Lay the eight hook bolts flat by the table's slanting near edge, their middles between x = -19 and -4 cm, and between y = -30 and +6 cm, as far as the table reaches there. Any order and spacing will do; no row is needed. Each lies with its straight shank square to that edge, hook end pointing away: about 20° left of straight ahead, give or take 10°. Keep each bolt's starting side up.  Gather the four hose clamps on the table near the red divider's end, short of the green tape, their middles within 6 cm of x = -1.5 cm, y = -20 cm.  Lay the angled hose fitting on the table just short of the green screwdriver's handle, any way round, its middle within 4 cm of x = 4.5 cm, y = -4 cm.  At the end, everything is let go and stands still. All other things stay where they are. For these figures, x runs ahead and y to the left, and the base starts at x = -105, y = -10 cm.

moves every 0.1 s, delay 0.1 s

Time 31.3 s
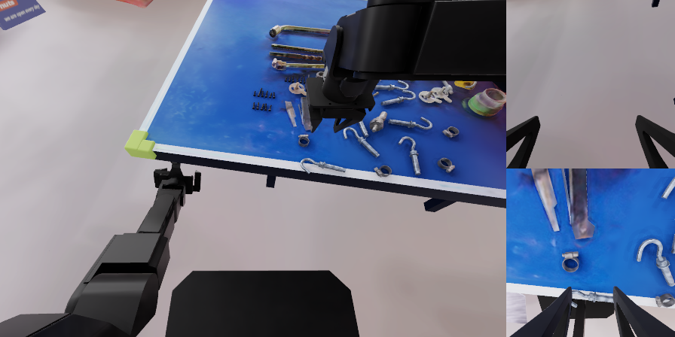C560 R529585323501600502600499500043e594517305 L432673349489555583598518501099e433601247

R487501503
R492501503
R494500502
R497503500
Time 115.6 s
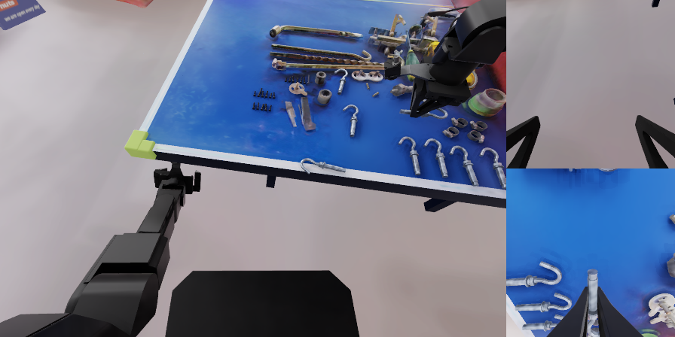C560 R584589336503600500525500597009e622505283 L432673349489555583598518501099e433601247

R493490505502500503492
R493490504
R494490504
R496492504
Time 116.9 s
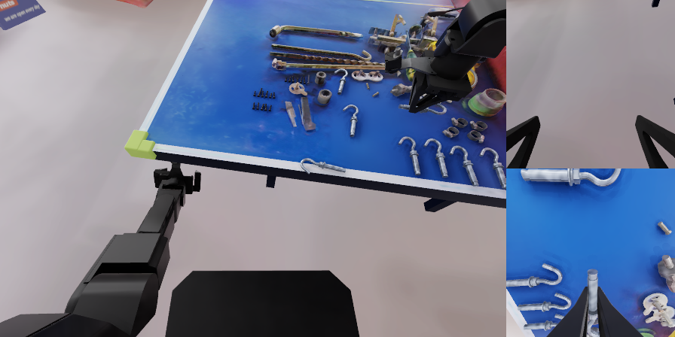C560 R581586335496600500509501600009e622506283 L432673349489555583598518501099e433601247

R507500508501453497492
R499501509500452500492
R495507503499452501492
R491508496498448502492
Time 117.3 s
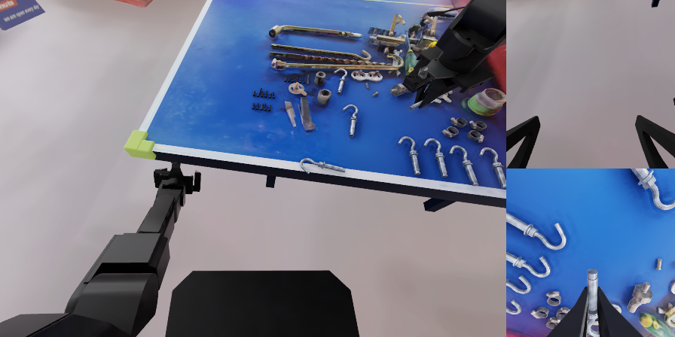C560 R584585340497600503449496586009e620506285 L432673349489555583598518501099e433601247

R490502489498450497492e485453509
R492497481496461493492e487462506
R490507484498475494492
R489514487498480497492
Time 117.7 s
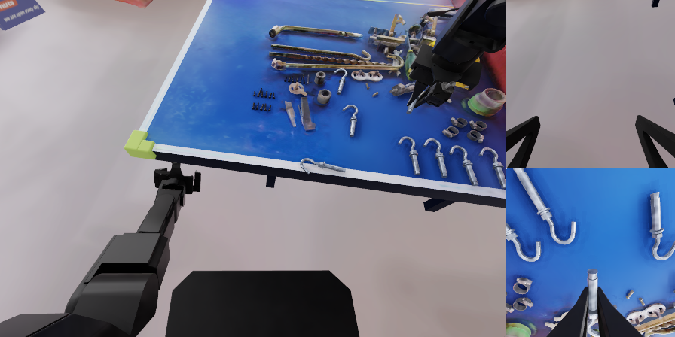C560 R579585337497600501412497548009e617498287 L432673349489555583598518501099e433601247

R491515491499481497492
R494514496501481497492
R497517496500483497492e499510504
R501519496499486497492e501515503
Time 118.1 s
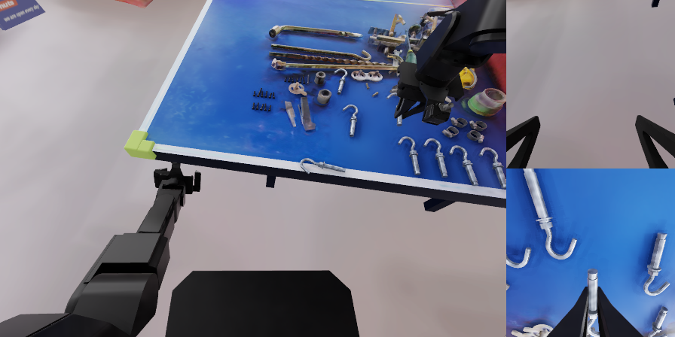C560 R576589336499600502403499523009e615498288 L432673349489555583598518501099e433601247

R500523495498493499492
R503524495498498498492
R504518498
R505517499e503517500
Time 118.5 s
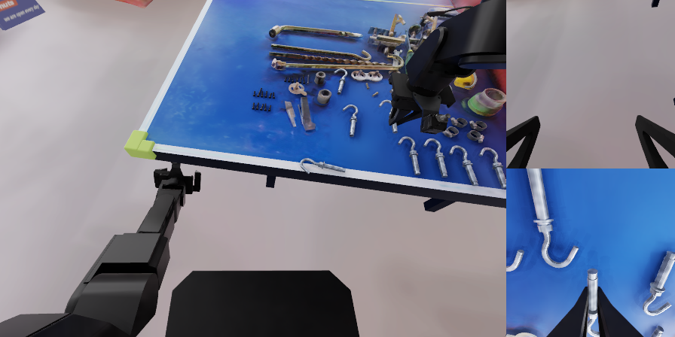C560 R574594334498600500401498517009e615502289 L432673349489555583598518501099e433601247

R505515500e503518500
R503515499
R505510500500500499514
R505508501500500498511
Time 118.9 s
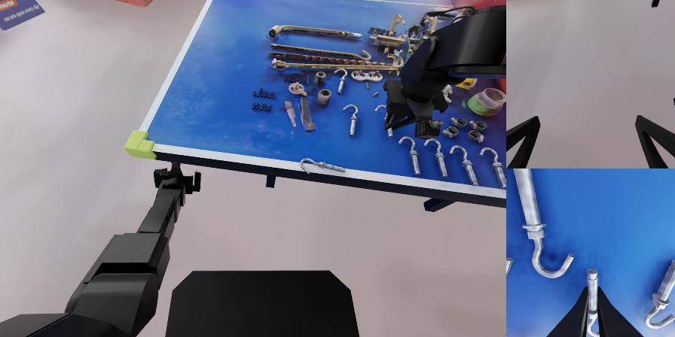C560 R573596334498600499401498515010e616505289 L432673349489555583598518501099e433601247

R505507501500500498509
R505507501
R506507501
R506507501
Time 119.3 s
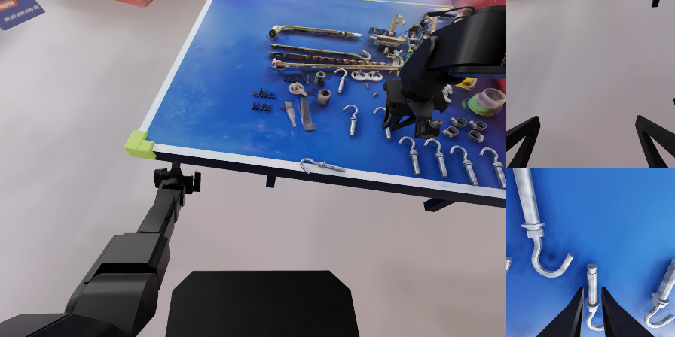C560 R574597335499600500401499515018e616505290 L432673349489555583598518501099e433601247

R503496499
R502483499
R493473502501502500509
R486466505503504500509
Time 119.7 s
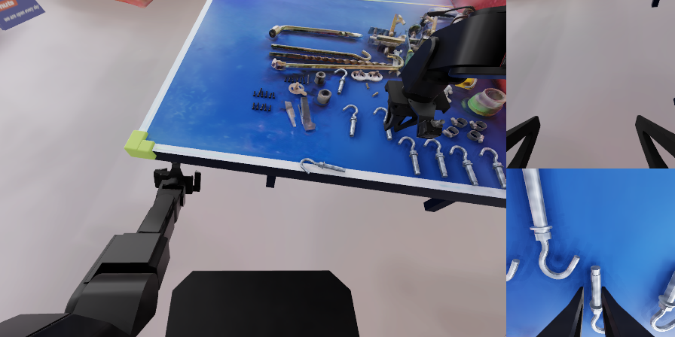C560 R575594334501600499402501518022e615505290 L432673349489555583598518501099e433601247

R470473503502503501506
R461482501501502502500
R459487501500500502500
R466493499
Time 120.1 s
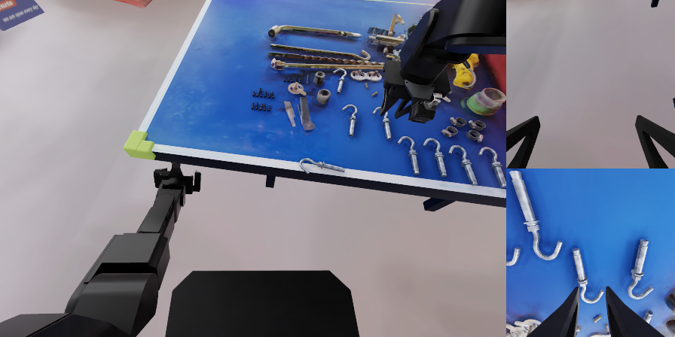C560 R565586337501600502403501525027e612503292 L432673349489555583598518501099e433601247

R474500496499501502500
R476503494
R478502495498500501500
R481500496
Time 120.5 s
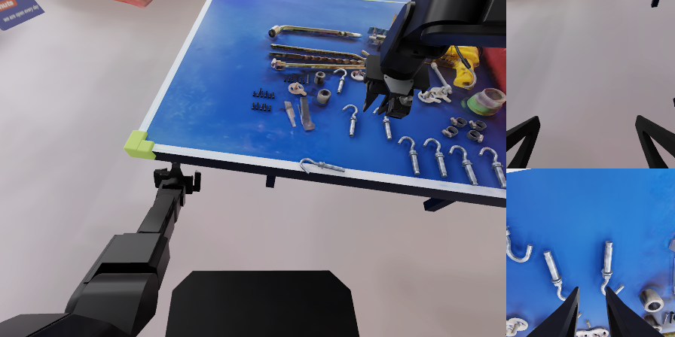C560 R557585337501600502404500528027e608505296 L432673349489555583598518501099e433601247

R484500496498500502500
R491505495
R495508496
R497510496
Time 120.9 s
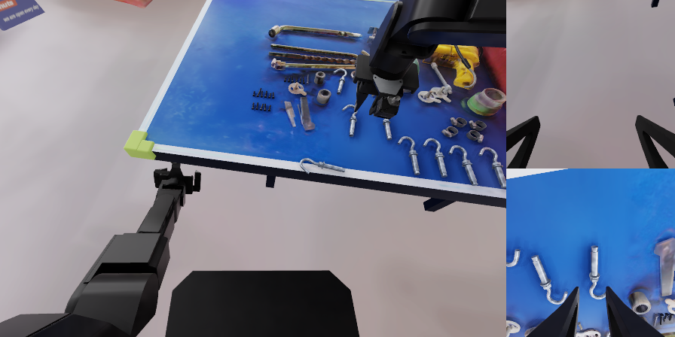C560 R555587336500600501404500528027e606506297 L432673349489555583598518501099e433601247

R497509498
R497507498
R497504498
R496501498e496495502
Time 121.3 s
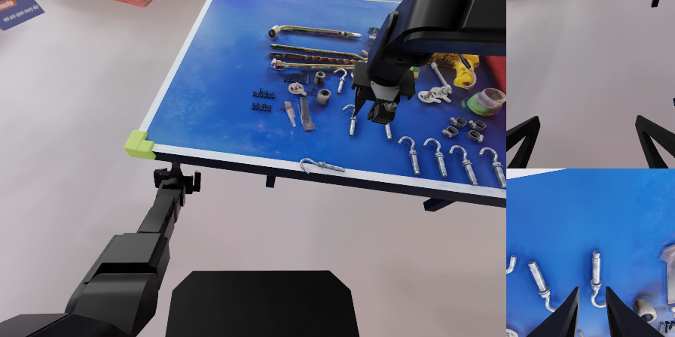C560 R555589336500600501404500528027e606508298 L432673349489555583598518501099e433601247

R496501498e496495502
R499500499
R501497502
R501497502
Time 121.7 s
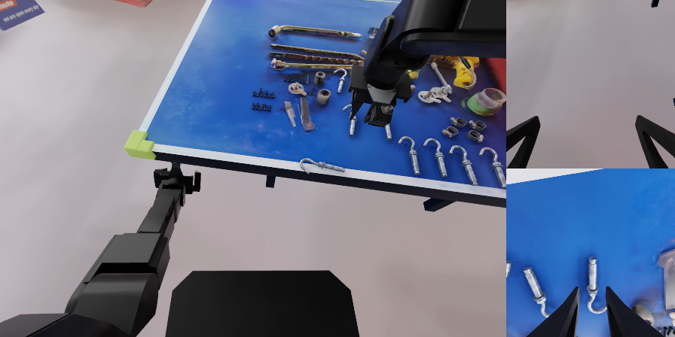C560 R554590335499600499404499528027e605507298 L432673349489555583598518501099e433601247

R500497501
hold
hold
hold
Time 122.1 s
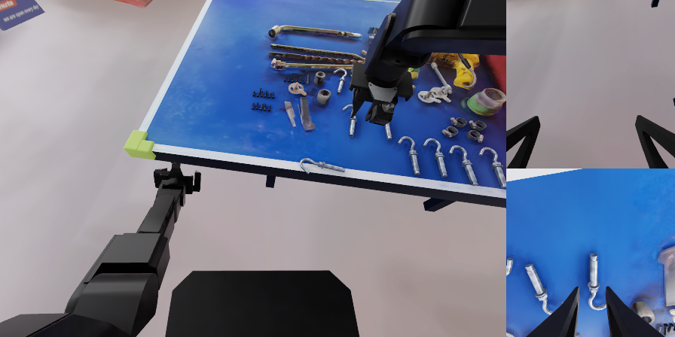C560 R554589335499600500404499528027e605507298 L432673349489555583598518501099e433601247

hold
R499508500
R498517500
R499523498
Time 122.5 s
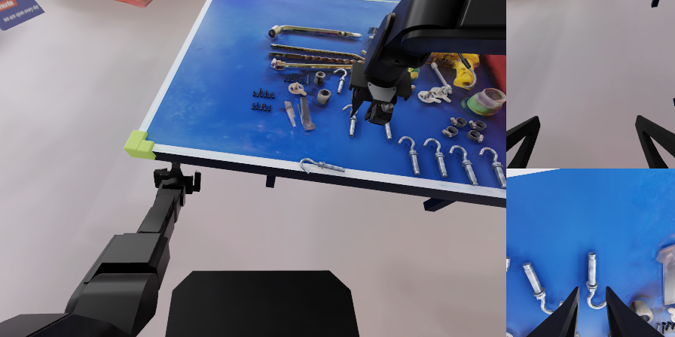C560 R554589337499600502404498528027e605508298 L432673349489555583598518501099e433601247

R500527495
R501521495
R502515497
R501513497
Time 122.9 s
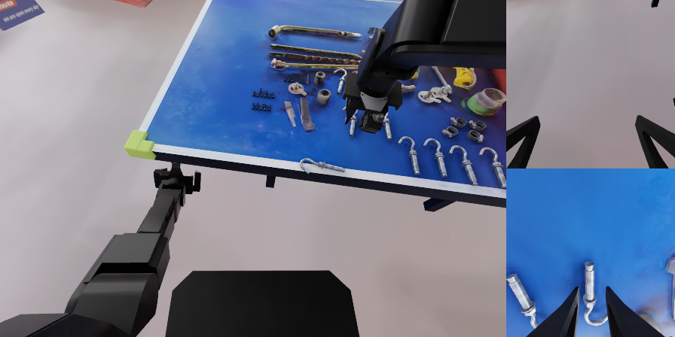C560 R553595336499600501404498528027e604511299 L432673349489555583598518501099e433601247

R501514496
R501512496499500499472
R501509496499500499472e498502501
R501507497499500499486
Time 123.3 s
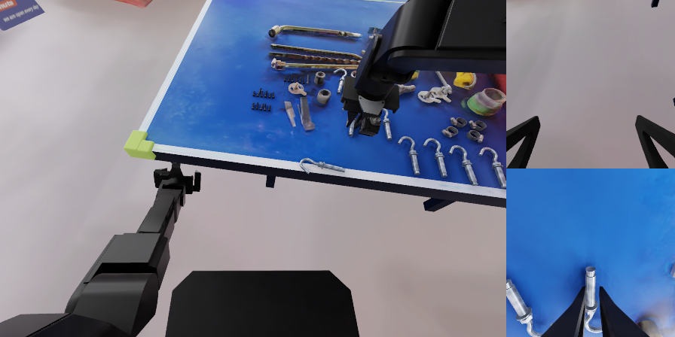C560 R553597337499600502404498528009e604512300 L432673349489555583598518501099e433601247

R503507496498500499492
R503507496498500499492
R503507496499500499492
R503495496
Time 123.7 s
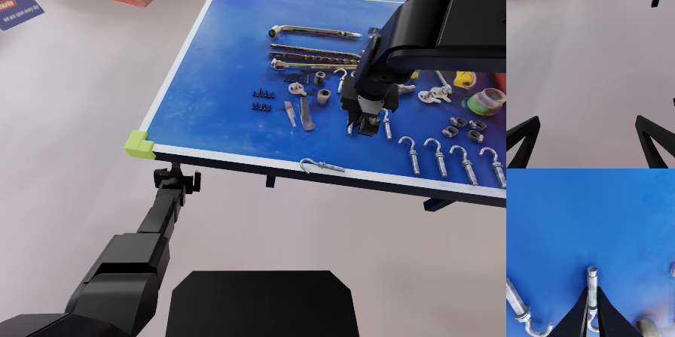C560 R553596336500600500404500528009e603509300 L432673349489555583598518501099e433601247

R503482496
R502472497
R498463501
R498476500
R498490499
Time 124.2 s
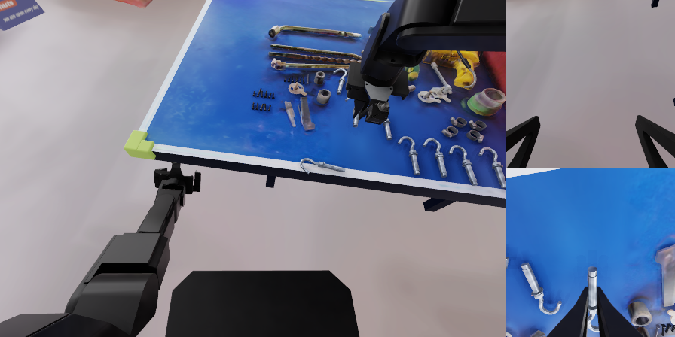C560 R553587337500600501404500527009e603505299 L432673349489555583598518501099e433601247

R499498497
R500498497
R499498497
R500498497
R500498498
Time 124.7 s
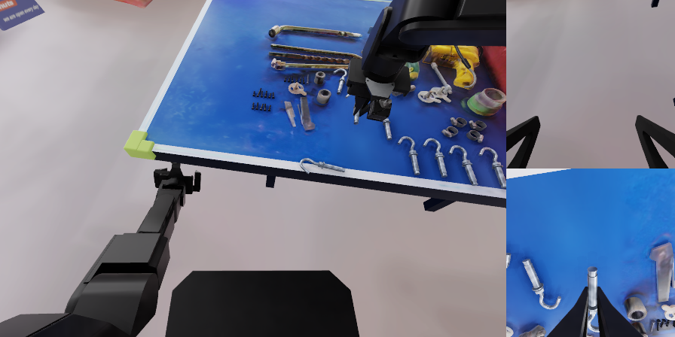C560 R553587336500600501404500527009e603504299 L432673349489555583598518501099e433601247

hold
hold
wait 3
R508501504500498501492
R517502507500495501492
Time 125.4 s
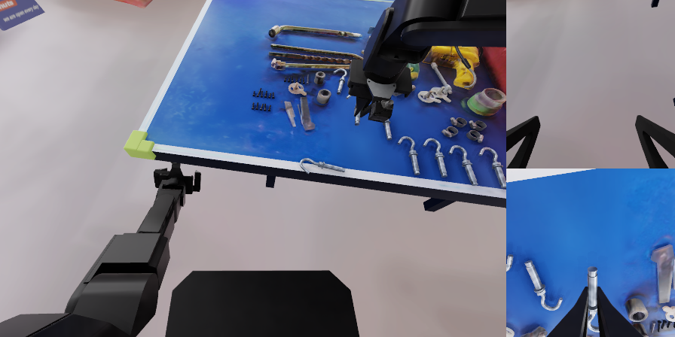C560 R551587335497600498403497525009e604504298 L432673349489555583598518501099e433601247

R527506511502496497492
R526510512502497497492
R517515511501496497492
R515516509501497497492
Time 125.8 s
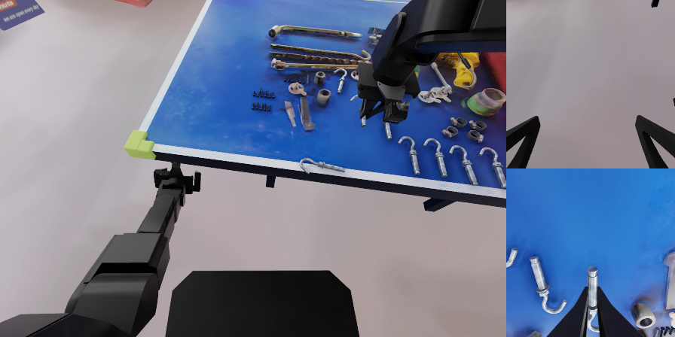C560 R558590337497600498402497517009e606502297 L432673349489555583598518501099e433601247

R510516507502499497492
R508517504
R505518500
R505517501
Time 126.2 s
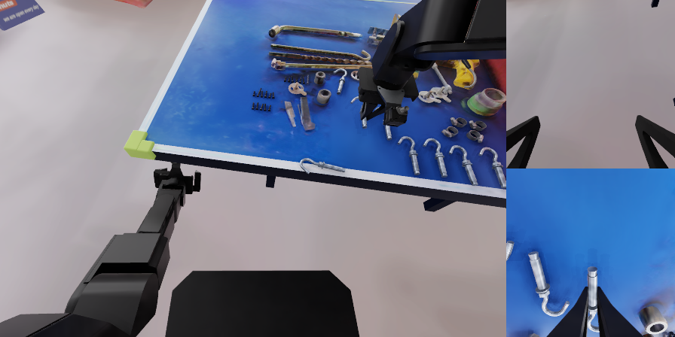C560 R559594338498600499401498516009e606504297 L432673349489555583598518501099e433601247

R504513503
R505512503
R504509502500500498514
R504508502500500498511
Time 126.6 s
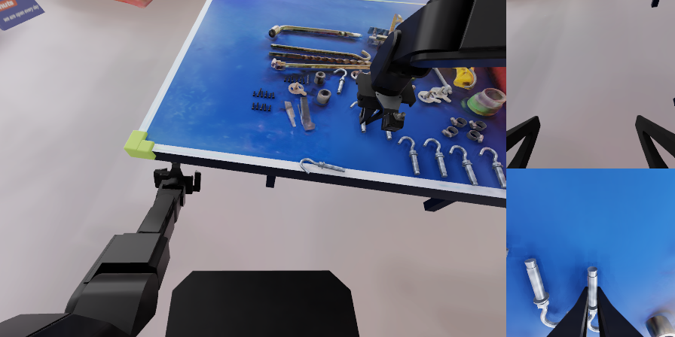C560 R560596338498600499401498517010e606505298 L432673349489555583598518501099e433601247

R504507502500499498509
R504506502
R505507502e501507500
R506507502e501507500
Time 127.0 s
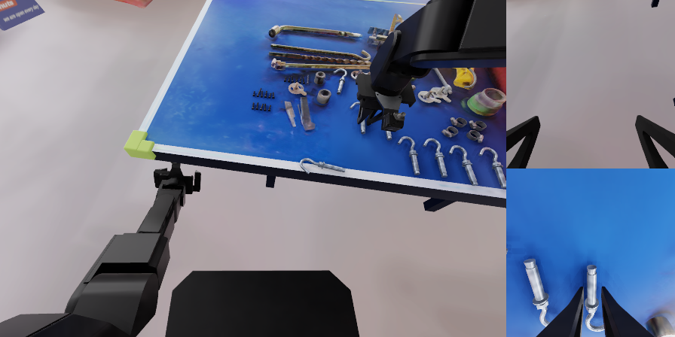C560 R561597339499600500401499516018e606506298 L432673349489555583598518501099e433601247

R501495499
R499479502
R497470509502502500509
R494464518503504501509
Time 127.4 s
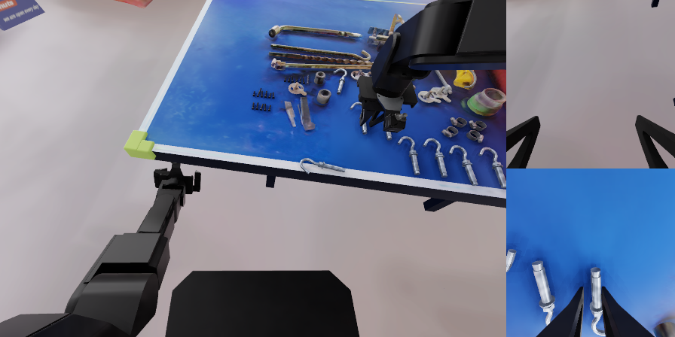C560 R562593339501600498402501519024e604505298 L432673349489555583598518501099e433601247

R489472528502505501506
R488479538502506501500
R488484534502504501500
R490486535502505501500
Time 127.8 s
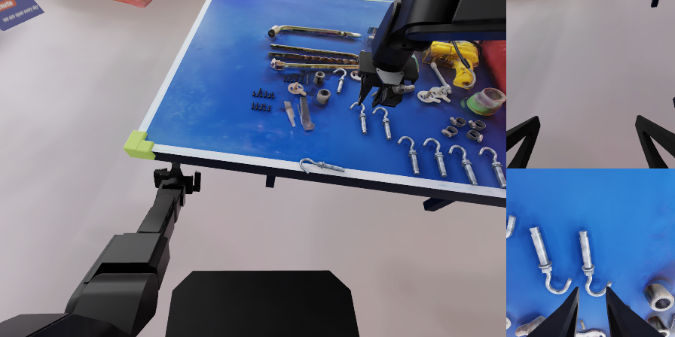C560 R559593348500600498403501524027e600506301 L432677349489555583598518501099e433605247

R490489538502506501500
R489491541502505500500
R492494524501503500500
R497496520502503499500
